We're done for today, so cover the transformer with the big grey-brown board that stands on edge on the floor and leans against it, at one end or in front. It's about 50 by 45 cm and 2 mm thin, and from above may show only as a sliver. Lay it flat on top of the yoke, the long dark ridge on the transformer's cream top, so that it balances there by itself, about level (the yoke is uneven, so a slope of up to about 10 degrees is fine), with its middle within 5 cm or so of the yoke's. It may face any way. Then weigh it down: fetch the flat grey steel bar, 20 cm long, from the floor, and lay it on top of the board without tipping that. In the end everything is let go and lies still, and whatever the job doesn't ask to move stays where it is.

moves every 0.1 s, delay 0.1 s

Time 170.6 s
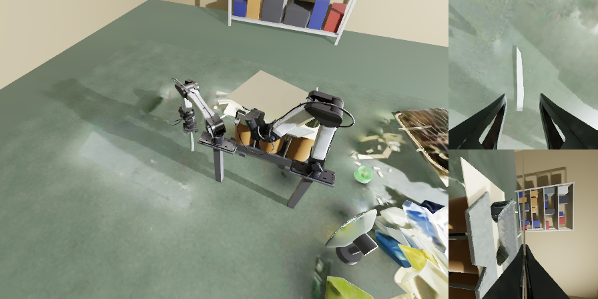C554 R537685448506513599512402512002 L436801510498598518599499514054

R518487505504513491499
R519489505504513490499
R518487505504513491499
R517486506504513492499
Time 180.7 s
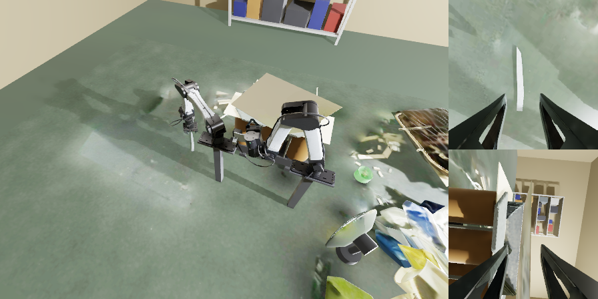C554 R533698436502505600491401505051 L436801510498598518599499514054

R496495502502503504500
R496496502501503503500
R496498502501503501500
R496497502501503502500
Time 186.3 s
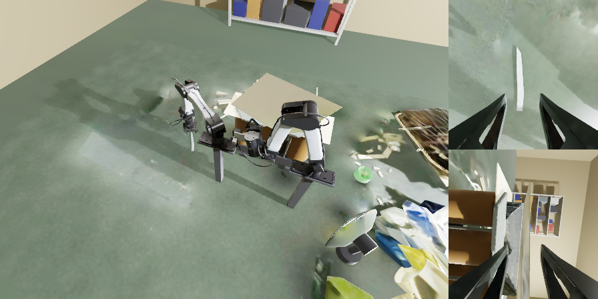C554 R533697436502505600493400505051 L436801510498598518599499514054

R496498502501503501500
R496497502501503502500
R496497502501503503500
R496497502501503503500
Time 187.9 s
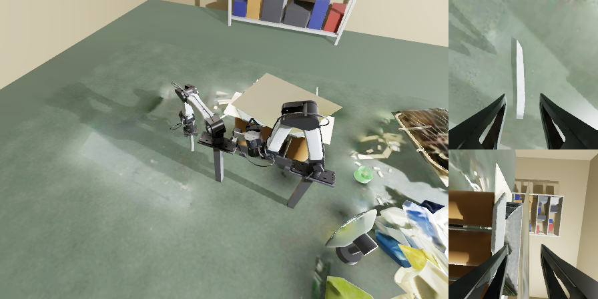C554 R533697436502505600493400505051 L436811508498598517599499515054

R496496502501503503500 L495522501
R495495502502503504500 L495518504
R496495502502503504500 L496513504
R496496502501503503500 L497511503
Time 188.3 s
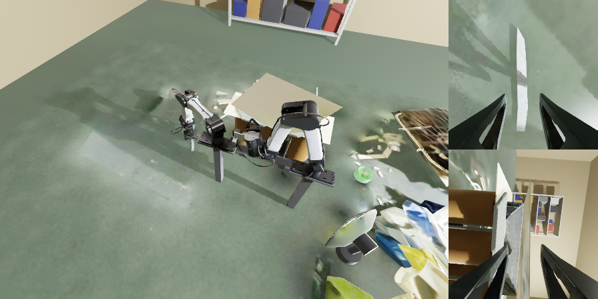C554 R533697436502505600493400505051 L435819507498599517599499515054

R496499502501503501500 L498510503
R496497502501503502500 L497510503
R496496502501503503500 L498510501501501500495
R496497502501503502500 L499510501500501500495
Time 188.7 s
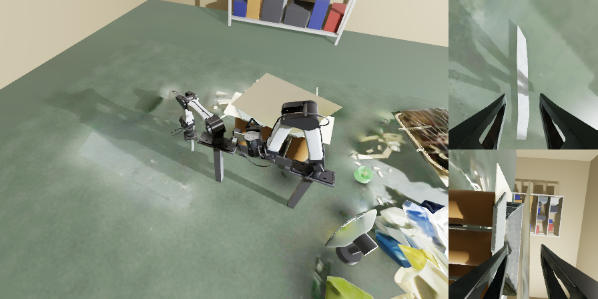C554 R533698436502505600492400505051 L434822507498598518599500515052

R496495502502503504500 L499508501
R495495502502503504500 L499507501
R496497502501503502500 L500506500
R496499502501503501500 L500505499500501499460
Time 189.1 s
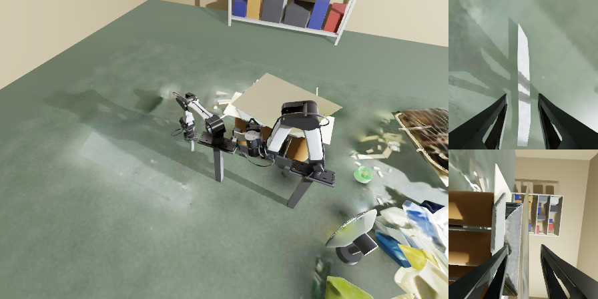C554 R533697436502504600493400505051 L434824508497598518599500515049

R496498502501503502500 L502505498500501499460
R496497502501503503500 L503505496500501499472
R496497502501503503500 L504506496499501499483
R496496502501503503500 L504506496499501499483
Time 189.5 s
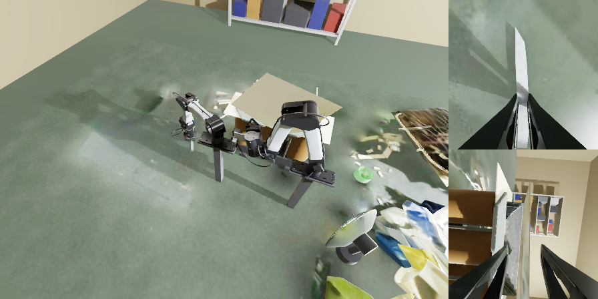C554 R533698436502505600491400505051 L433824509497598519599500515017

R496496502501503504500 L504506496500501499483
R496495502502503504500 L504505496
R495495502502503505500 L504506496
R496496502501503503500 L504506496
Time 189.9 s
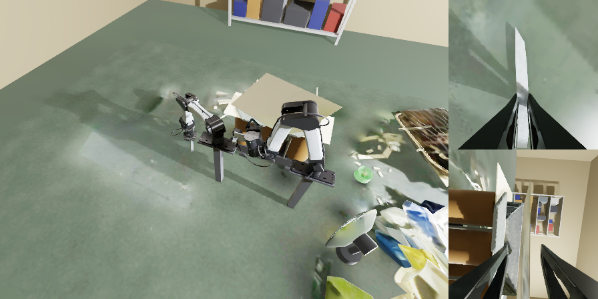C554 R533697436502505600493400505051 L433824509497598519599500514017

R496498502501503501500 L504506496
R496497502501503502500 L504506496
R496496502501503503500 L504506496
R496496502501503503500 L504505496
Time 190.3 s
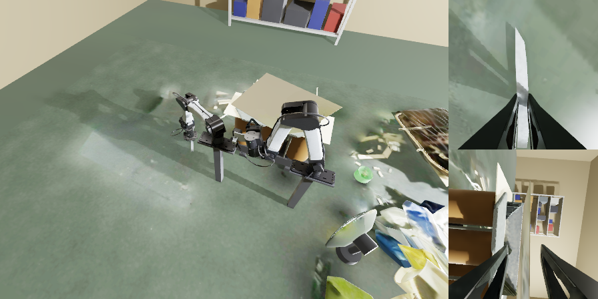C554 R533698436502505600491401505051 L433824509497598519599500514017

R496495502502503504500 L504505496
R495494502502503505500 L504505496
R496496502501503503500 L504505496
R496498502501503501500 L504505496
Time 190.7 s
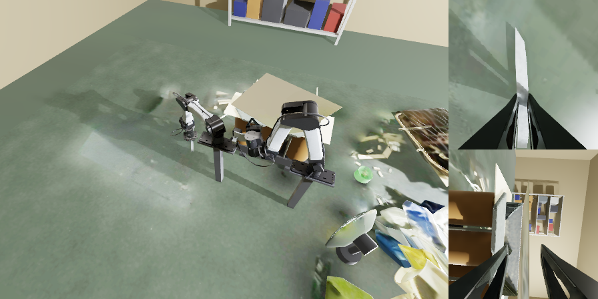C554 R533697436502505600493400505051 L433824509497598519599500514017

R496496502501503503500 L504505496
R496495502502503504500 L504505496
R496495502502503504500 L504505496
R496496502501503502500 L504505496
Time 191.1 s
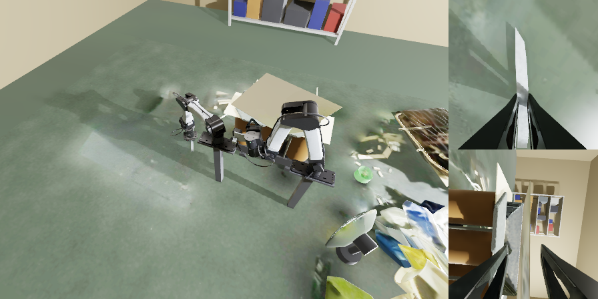C554 R533697436502504600493400505051 L433824509497598519599500514017

R496499502501503500500 L504505496
R496498502501503502500 L504505496
R496496502501503503500 L504505496
R496497502501503502500 L504505496
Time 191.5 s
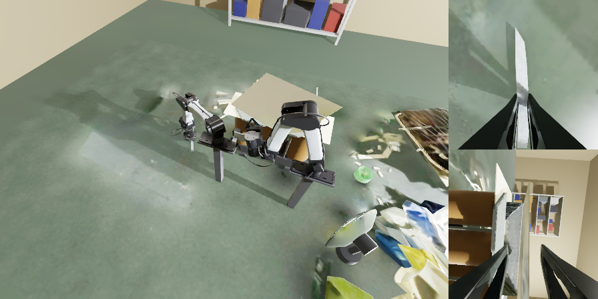C554 R533697436502505600492400505051 L433824509497598519599500514017

R496496502501503503500 L504505496
R496495502502503504500 L504505496
R496495502502503504500 L504505496
R496496502501503503500 L504505496
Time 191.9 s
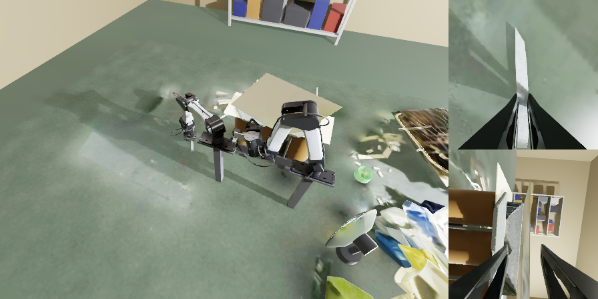C554 R533697436502504600493400505051 L433824509497598519599500514017

R497499502501503500500 L504505496
R496497502501503502500 L504505496
R496497502501503503500 L504505496
R496498502501503502500 L504505496
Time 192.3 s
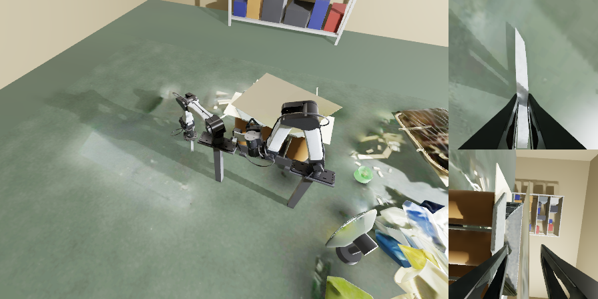C554 R533697436502505600492400505051 L433824509497598519599500514017

R496496502501503504500 L504505496
R496496502501503504500 L504505496
R496495502502503504500 L504505496
R495494502502503505500 L504505496
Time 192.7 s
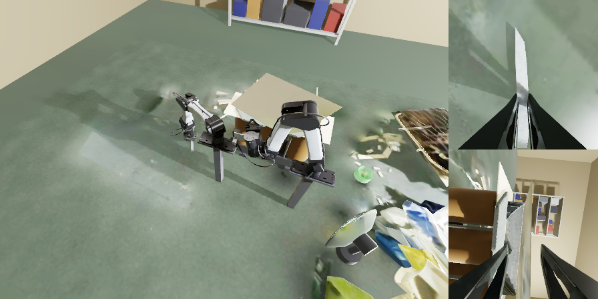C554 R533698436502505600492400505051 L433824509497598519599500514017

R496496502501503503500 L504505496
R496498502501503501500 L504505496
R496496502501503503500 L504505496
R496496502502503503500 L504505496
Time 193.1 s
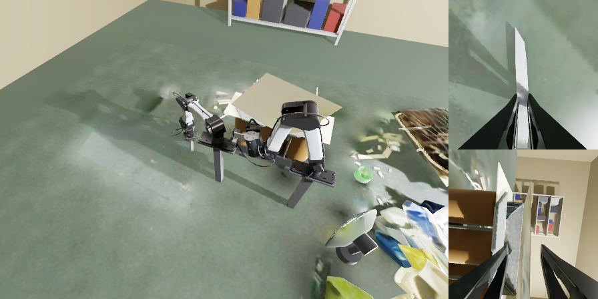C554 R533698436502505600491400505051 L433824509497598519599500514017

R496496502501503503500 L504505496
R496497502501503502500 L504505496
R496497502501503502500 L504505496
R495495502502503504500 L504505496
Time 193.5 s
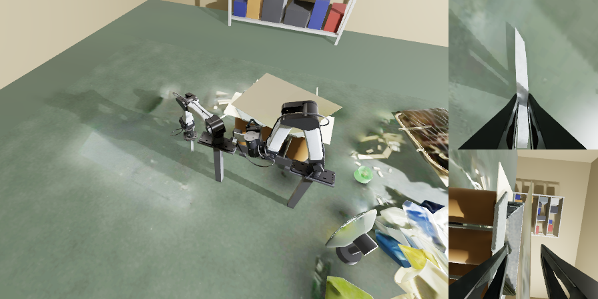C554 R533698436502505600490401505051 L433824509497598519599500514017

R495495502502503504500 L504505496
R496496502501503503500 L504505496
R496498502501503501500 L504505496
R496497502501503503500 L504505496
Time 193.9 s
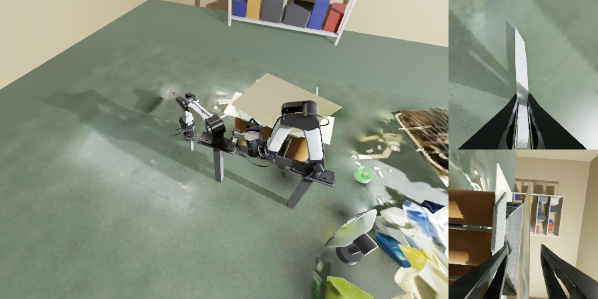C554 R533698436502505600492400505051 L433824509497598519599500514017

R496496502501503504500 L504505496
R496496502501503504500 L504505496
R496495502502503504500 L504505496
R495494502502503505500 L504505496
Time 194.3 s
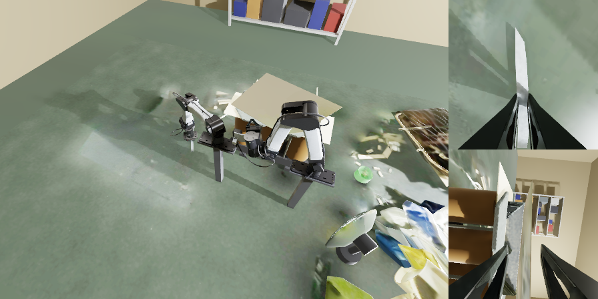C554 R533698436502505600492400505051 L433824509497598519599500514017

R496495502501503503500 L504505496
R496498502501503501500 L504505496
R496496502501503503500 L504505496
R495495502502503504500 L504505496
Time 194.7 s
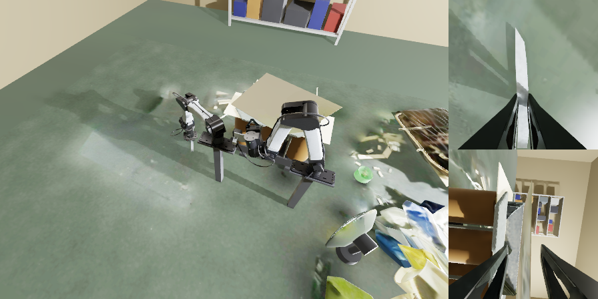C554 R533698436502505600491401505051 L433824509497598519599500514017

R496495502502503504500 L504505496
R496495502501503503500 L504505496
R496498502501503500500 L504505496
R496496502501503503500 L504505496
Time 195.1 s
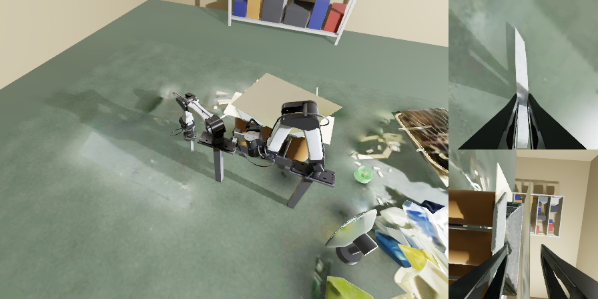C554 R533698436502505600492400505051 L433824509497598519599500514017

R496495502502503504500 L504505496
R496496502501503503500 L504505496
R496496502501503502500 L504505496
R496496502501503502500 L504505496
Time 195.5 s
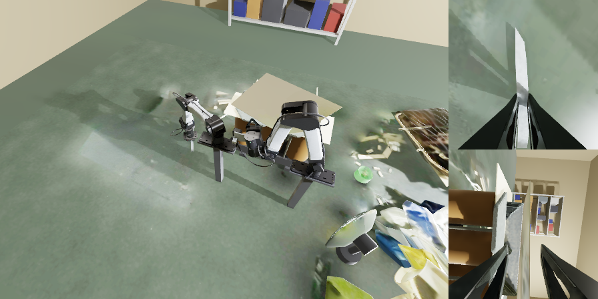C554 R533698436502505600490401505051 L433824509497598519599500514017

R495494502502503505500 L504505496
R495494502502503505500 L504505496
R496495502502503503500 L504505496
R496497502501503502500 L504505496
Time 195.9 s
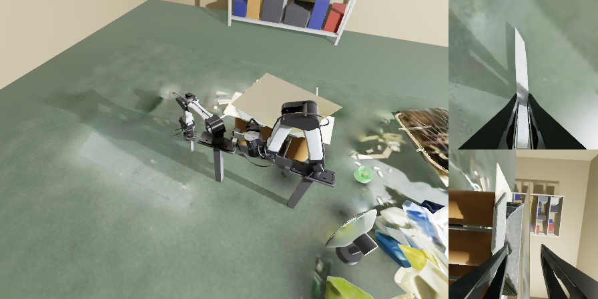C554 R533697436502505600493400505051 L433824509497598519599500514017

R496498502501503501500 L504505496
R496498502501503501500 L504505496
R496496502501503503500 L504505496
R496496502501503503500 L504505496
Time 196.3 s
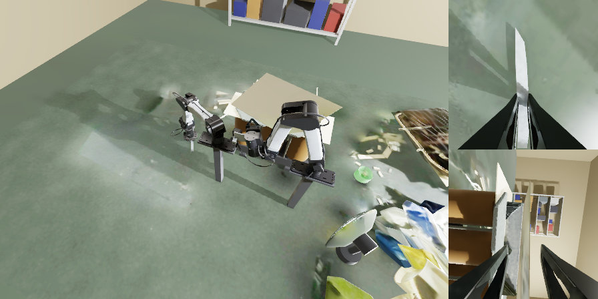C554 R533698436502505600492400505051 L433824509497598519599500514017

R496496502501503503500 L504505496
R496495502502503504500 L504505496
R496495502502503504500 L504505496
R496496502501503503500 L504505496
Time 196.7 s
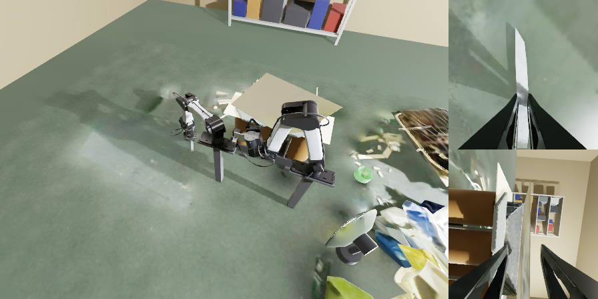C554 R533697436502504600494400504051 L433824509497598519599500514017

R496498502501503501500 L504505496
R496497502501503503500 L504505496
R496496502501503504500 L504505496
R496496502501503503500 L504505496
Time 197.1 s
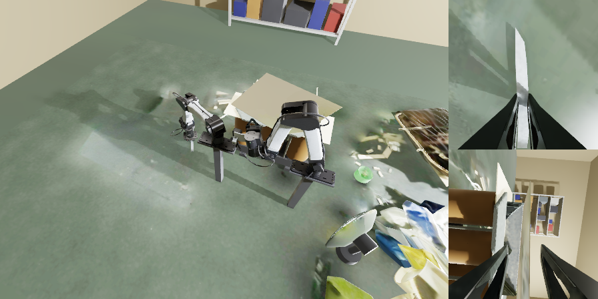C554 R533698436502505600491401505051 L433824509497598519599500514017

R496495502502503504500 L504505496
R495494502502503504500 L504505496
R496496502501503503500 L504505496
R496498502501503501500 L504505496
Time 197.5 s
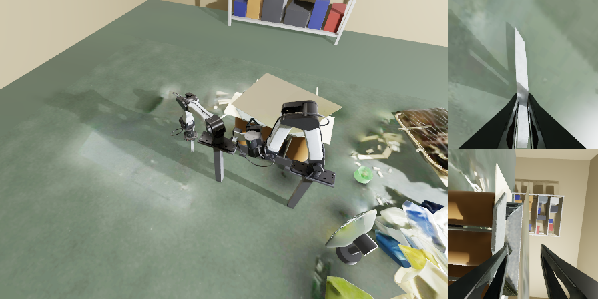C554 R533697436502505600493400505051 L433824509497598519599500514017

R496496502501503503500 L504505496
R496495502502503504500 L504505496
R496495502502503504500 L504505496
R496496502501503502500 L504505496
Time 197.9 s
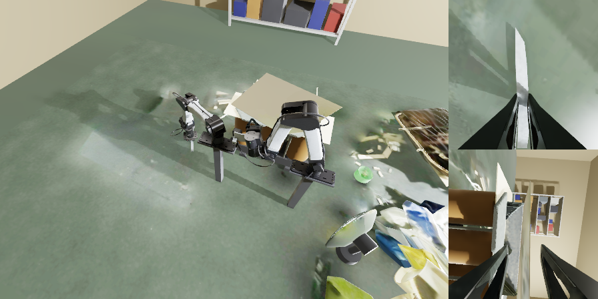C554 R533697436502505600493400505051 L433824509497598519599500514017

R497499502501503500500 L504505496
R496497502501503502500 L504505496
R496496502501503503500 L504505496
R496497502501503502500 L504505496
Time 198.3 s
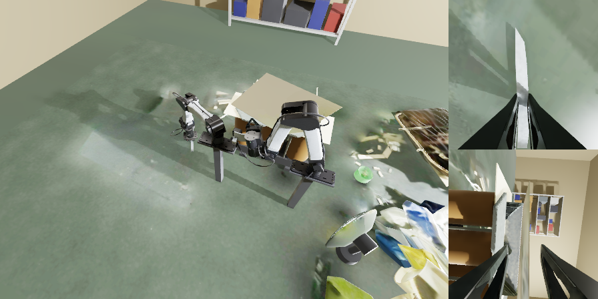C554 R533697436502505600492400505051 L433824509497598519599500514017

R496496502502503504500 L504505496
R496495502502503504500 L504505496
R496497502501503502500 L504505496
R497499502501503500500 L504505496
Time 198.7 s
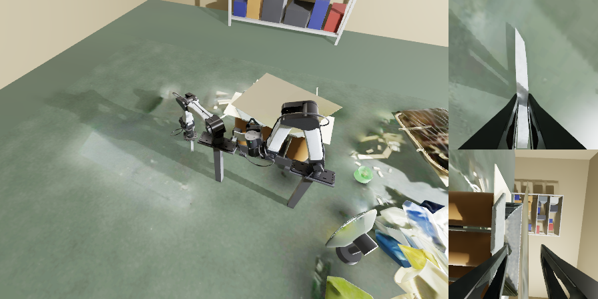C554 R533697436502504600494400504051 L433824509497598519599500514017

R496498502501503501500 L504505496
R496498502501503502500 L504505496
R496498502501503502500 L504505496
R496498502501503502500 L504505496
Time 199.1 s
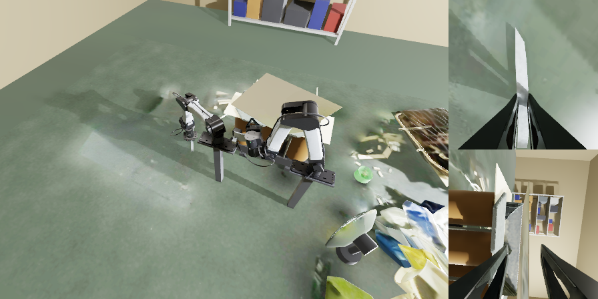C554 R533697436502504600493400505051 L433824509497598519599500514017

R496498502501503502500 L504505496
R496498502501503502500 L504496496
R496498502501503502500 L504487496
R496497502501503503500 L506469497498501498490
R496497502501503503500 L506450502498501498490
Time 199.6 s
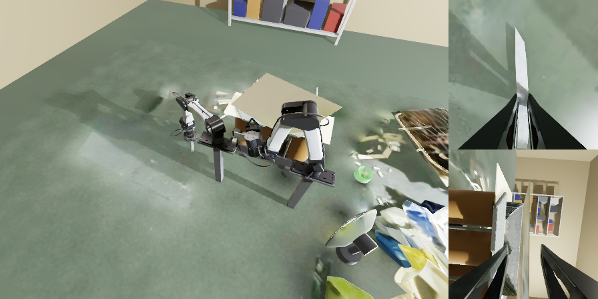C554 R533697436502505600492400505051 L435824506498598518599500514017

R496497502501503503500 L507433521499502500490
R496496502501503503500 L506421542501503503490
R496496502501503504500 L499436547504502504490
R496495502502503504500 L506437544503502504490
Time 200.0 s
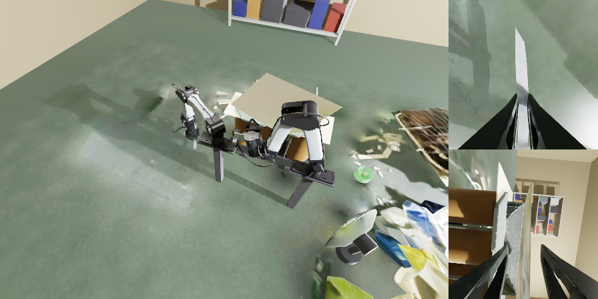C554 R533698436502505600490401505051 L441810504503599510599495512017

R496494502502503505500 L515437532500501502490
R496496502501503503500 L522429526497500502490
R496498502501503501500 L522421535500501503490
R496497502501503503500 L510437535504500504490
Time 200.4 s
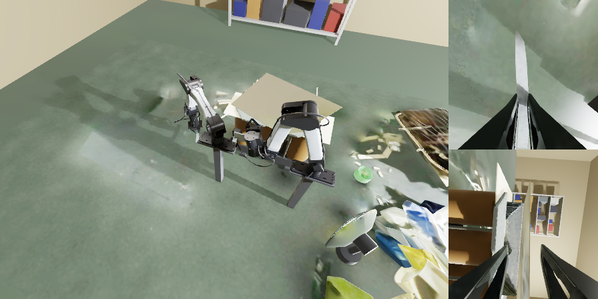C554 R533698436502505600492400505051 L449795509506600504599494508017

R496495502502503504500 L509437532504500505490
R496496502501503503500 L516435522501500503490
R496497502501503502500 L524426519500500503490
R496497502501503502500 L527419527503501504490
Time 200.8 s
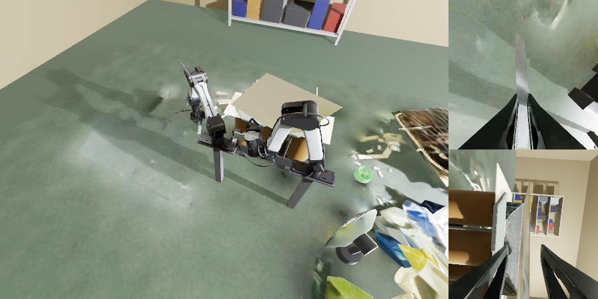C554 R533698436502505600491400505051 L454779513505600501600495506017

R496495502502503504500 L516436527505500504490
R496495502502503504500 L516438522505500504490
R496496502501503503500 L521436514502500503490
R496498502501503501500 L527426513502500503490
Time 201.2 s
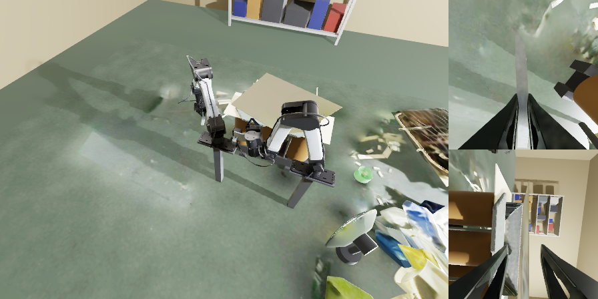C554 R533697436502504600493400505051 L461763517505600500600495504017

R496497502501503502500 L531418520505501504490
R496496502501503503500 L533417519507501504490
R496496502501503503500 L532419517507501504490
R496495502502503504500 L533420517507501504490
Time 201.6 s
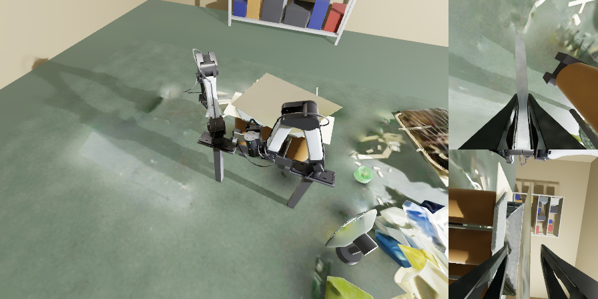C554 R533698436502505600491401505051 L472744517505600495600495500017

R496494502502503505500 L534419516508501504490
R496496502501503503500 L537420514509501504490
R496498502501503501500 L539420511509500503490
R496497502501503503500 L542423507510500503490
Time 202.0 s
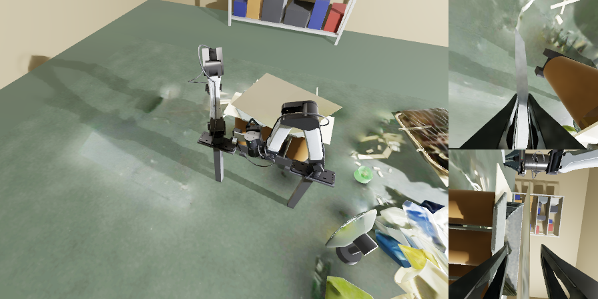C554 R533698436502505600492400505051 L484725517504600493600496496017

R496496502501503504500 L544425505510500503490
R496496502501503503500 L547428500510501503490
R496495502502503504500 L549431497510501502490
R495494502502503504500 L552435493510501502490
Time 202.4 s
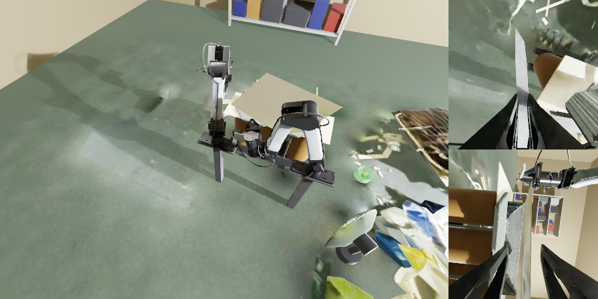C554 R533698436502505600491401505051 L499708516502600494600498492017

R496496502501503503500 L553437490510500501490
R496498502501503501500 L549445489510500501490
R496496502501503503500 L543452489510499500490
R496495502502503504500 L538456489510499500490
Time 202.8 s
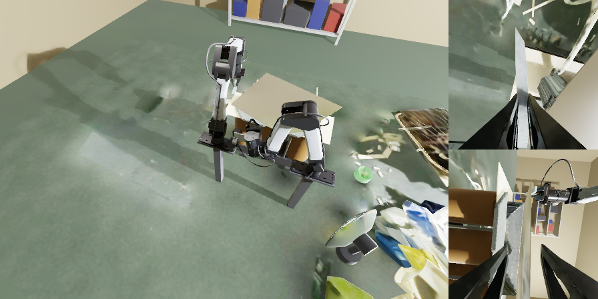C554 R533698436502505600491401505051 L516696511500600496599499486017

R496495502502503504500 L525463492509498500490
R496496502501503502500 L526464491509498500490
R497499502501503500500 L529465488509499500490
R496497502501503502500 L537463485509500499490
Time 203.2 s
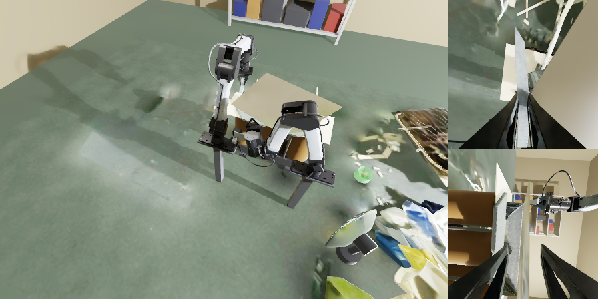C554 R533698436502505600492400505051 L527690507499600498599501485017

R496496502501503503500 L528467488509500499490
R496497502501503502500 L527470488509499499490
R496496502501503504500 L529472486508499499490
R496495502502503504500 L536471482508500499490
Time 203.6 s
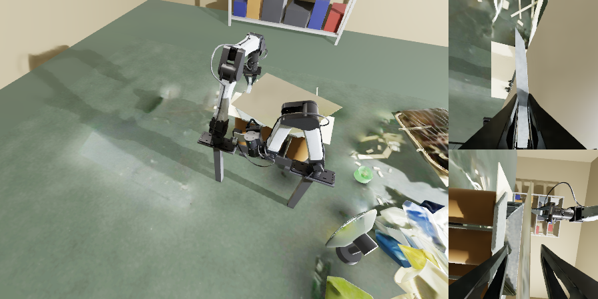C554 R533698436502505600491401505051 L536688503499600500598501482017

R496495502502503504500 L528474487507499498490
R496496502501503503500 L527480486507499499490
R497499502501503500500 L530484485506499499490
R496497502501503502500 L536486481506500500490
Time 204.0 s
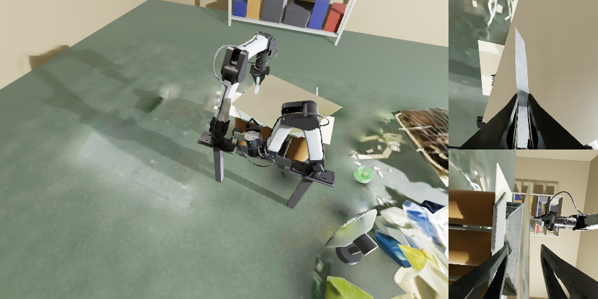C554 R533697436502505600492400505051 L547684498500600503598501480017

R496496502501503503500 L529488485504500500490
R496497502501503502500 L527492485504499500490
R496495502502503504500 L529495485504499500490
R496495502502503504500 L534495481504499500490
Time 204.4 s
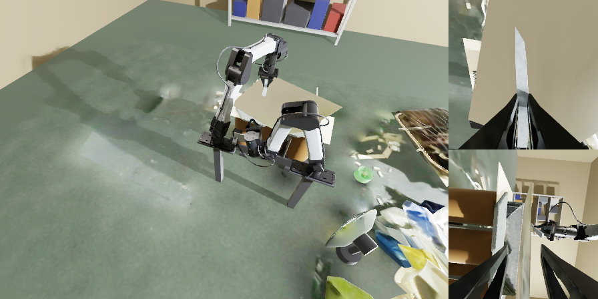C554 R533698436502505600491400505051 L557684493500600504597501477017

R496497502501503502500 L527493484504499500490
R497499502501503501500 L527495485504499500490
R496498502501503502500 L529496485505499499490
R496497502501503503500 L534499481505500499490
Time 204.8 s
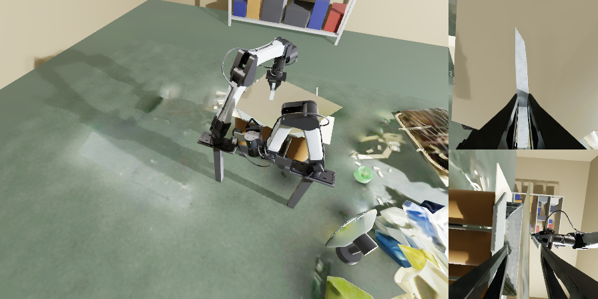C554 R533697436502505600492400505051 L567686487500600505597501475017

R496498502501503502500 L526497483504500500490
R496497502501503503500 L524501487504499499490
R496497502501503503500 L521503490504498499490
R496496502501503503500 L520504491505499498490
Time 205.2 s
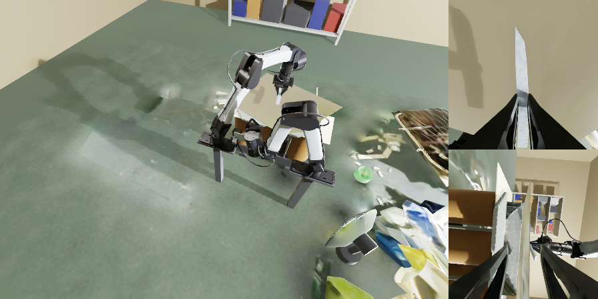C554 R533698436502505600491401505051 L575689481499600505596503473017

R496496502501503504500 L515507493504499498490
R496495502502503504500 L508507496504499499490
R496494502502503505500 L499509497503498501490
R496496502501503503500 L498506497503499501490
